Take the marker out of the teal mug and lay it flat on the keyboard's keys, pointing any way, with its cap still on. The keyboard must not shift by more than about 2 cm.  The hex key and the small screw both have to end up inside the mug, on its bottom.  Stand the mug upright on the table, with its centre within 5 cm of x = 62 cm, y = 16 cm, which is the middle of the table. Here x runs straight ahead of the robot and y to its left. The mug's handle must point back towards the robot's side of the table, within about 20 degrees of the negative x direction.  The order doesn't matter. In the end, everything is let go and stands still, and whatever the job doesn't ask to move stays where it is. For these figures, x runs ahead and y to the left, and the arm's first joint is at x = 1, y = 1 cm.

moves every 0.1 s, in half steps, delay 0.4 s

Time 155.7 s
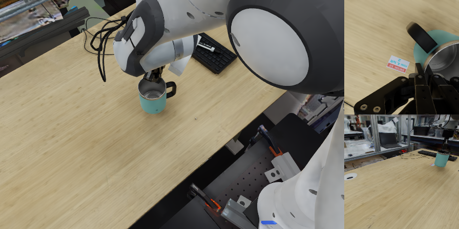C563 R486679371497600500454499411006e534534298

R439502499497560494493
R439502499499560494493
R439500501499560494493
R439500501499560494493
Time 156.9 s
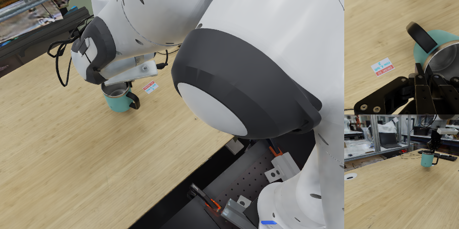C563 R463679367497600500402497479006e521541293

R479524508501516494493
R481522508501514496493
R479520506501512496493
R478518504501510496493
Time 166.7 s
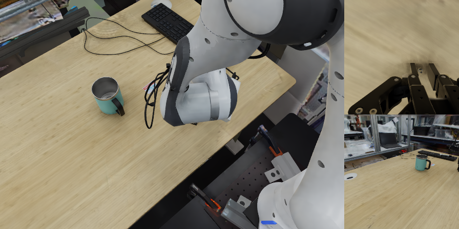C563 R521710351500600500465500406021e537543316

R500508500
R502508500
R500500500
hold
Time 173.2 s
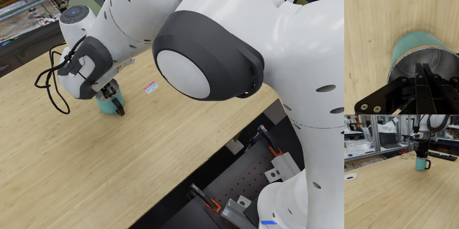C563 R443694366500600500564500424005e516555310

R509412496498502498490
R513382492497502496493
R512362477497502494500
R510356464497502494500
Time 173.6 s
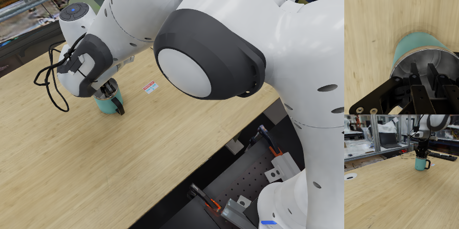C563 R442692368499600501564501423018e517554309

R504378444495502495540
R499404429495502495540
R503438430497502494540
R509462437497502493540
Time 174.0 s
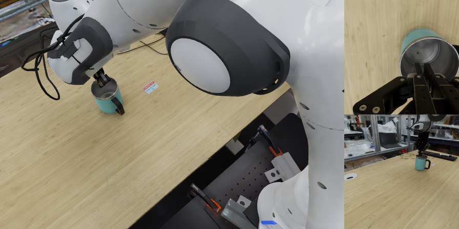C563 R440678369498600502564503423009e520548307

R515478450497502493540
R517482460497502493540
R518482464497502494540
R518480464497502494531
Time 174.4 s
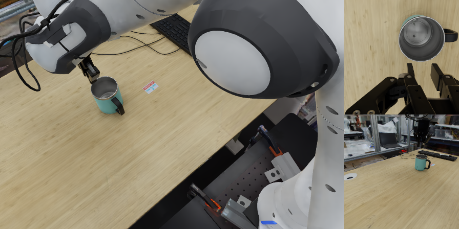C563 R437664363497600501564503423034e525542303

R515478463497502494522
R518480464497502494513
R520482468497502494500
R524486473497502493500
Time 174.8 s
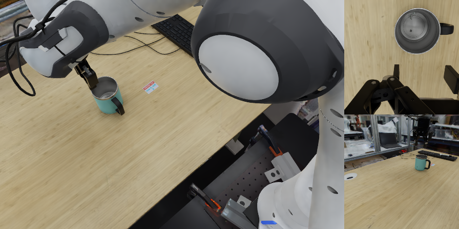C563 R435663360498600501564502424070e525541301

R524488475497502493500
R524488477497502494500
R522488478499502494500
R519488482
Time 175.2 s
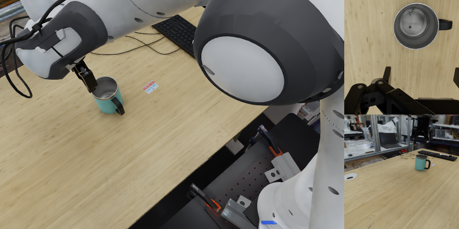C563 R434662358497600501564502424087e525541300

R516490487
R509494494
R506500501
R503504504
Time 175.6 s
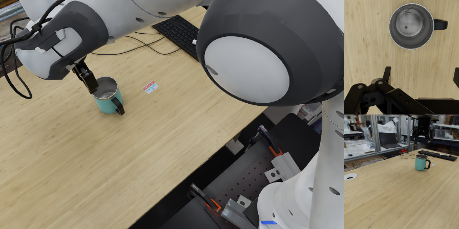C563 R436661357499600500564500423087e526540300

R499504504
R496504503
R494502501
R494502501
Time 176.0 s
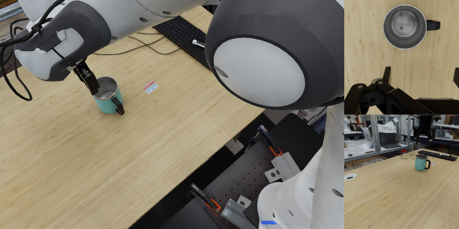C563 R438660355500600500564500423087e527538298

R494502503
R494502503
R494502503
R494502503
R494502503
R494502503
R494502503
R494502503
R494502503
R496502503
R496502503
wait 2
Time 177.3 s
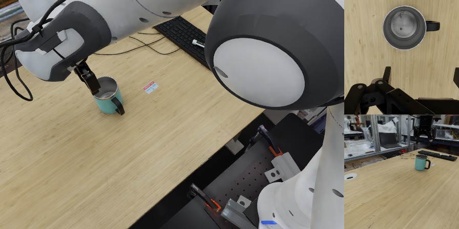C563 R438660355501600500564500423087e527538298

hold
hold
hold
hold
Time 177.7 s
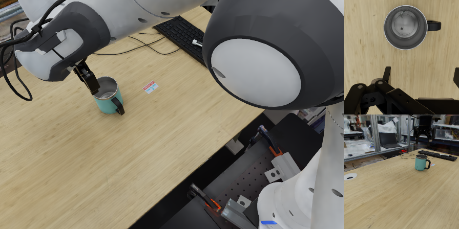C563 R437660355501600500564500423087e526539298

hold
hold
hold
hold
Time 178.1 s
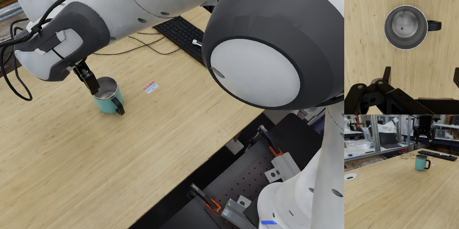C563 R437661356501600500564500423087e526539298

hold
hold
hold
hold
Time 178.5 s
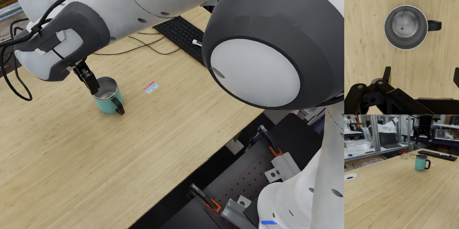C563 R437660356501600500564500423087e526539298

hold
hold
hold
hold
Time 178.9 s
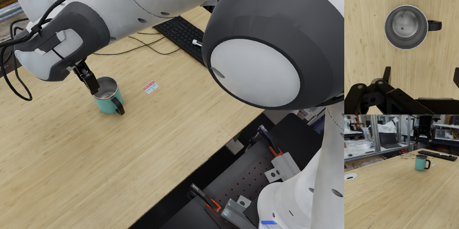C563 R437660356500600500564500423087e526539298

done
